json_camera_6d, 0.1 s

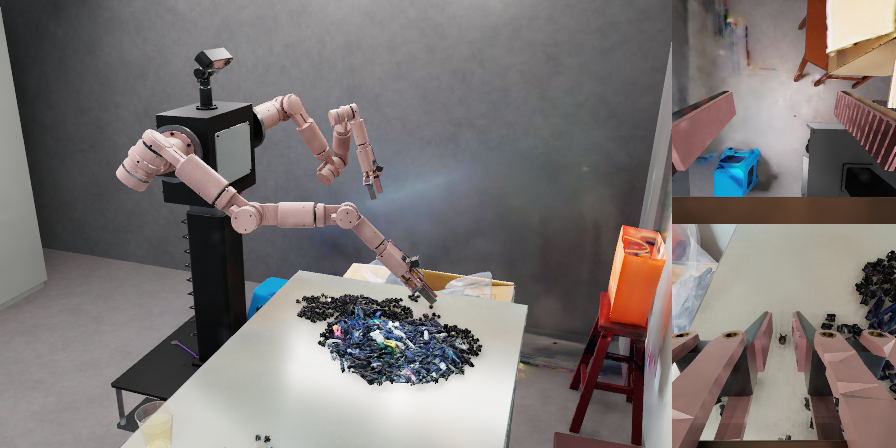R 263 201 1738, 70 70 9, -23 34 -91, 18. L 156 -104 2372, 28 94 22, -32 31 -90, 81. Camera 821, 0 -94 -34
{"right": {"position": [0.263, 0.201, 1.738], "rotation": [0.672, -0.623, -0.399, -0.228, 0.339, -0.913], "gripper": 0.018}, "left": {"position": [0.156, -0.104, 2.372], "rotation": [0.908, -0.177, -0.379, -0.316, 0.306, -0.898], "gripper": 0.081}}

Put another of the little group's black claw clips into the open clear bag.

{"right": {"position": [0.262, 0.210, 1.741], "rotation": [0.674, -0.622, -0.399, -0.226, 0.341, -0.913], "gripper": 0.019}, "left": {"position": [0.156, -0.104, 2.372], "rotation": [0.908, -0.177, -0.379, -0.316, 0.306, -0.898], "gripper": 0.081}}
